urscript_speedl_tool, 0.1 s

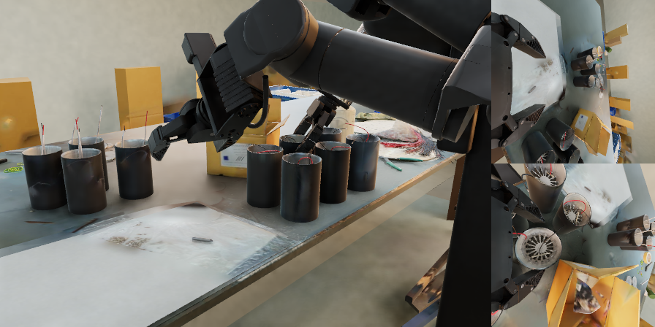R 130 313 1057, -53 85 -1, -2 0 100, 108. L -110 211 702, -40 62 67, 86 1 51, 108. Camera 415, 0 31 95, 100 0 0

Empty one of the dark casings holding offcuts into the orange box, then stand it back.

speedl(in_tool([0.005, -0.004, -0.003, 0.00, 0.00, 0.00]), a=5) # right
rq_move(0) # right
speedl(in_tool([0.000, 0.000, 0.000, 0.00, 0.00, 0.00]), a=5) # left
rq_move(0) # left
